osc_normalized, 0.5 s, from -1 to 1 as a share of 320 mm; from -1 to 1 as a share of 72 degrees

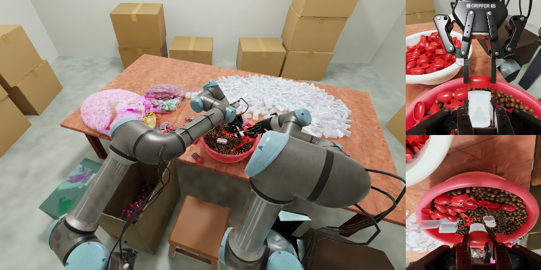R 628 -262 187, 41 57 -71, -82 58 0, 36. L 649 -232 152, -41 -58 -71, -81 58 0, 35. Camera -129 -55 952, 69 3 -73, 4 -100 0

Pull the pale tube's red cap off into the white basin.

[-0.011, -0.015, 0.019, 0.000, 0.000, 0.000, 0.64, 0.001, 0.001, -0.001, 0.000, 0.000, 0.000, 0.64]
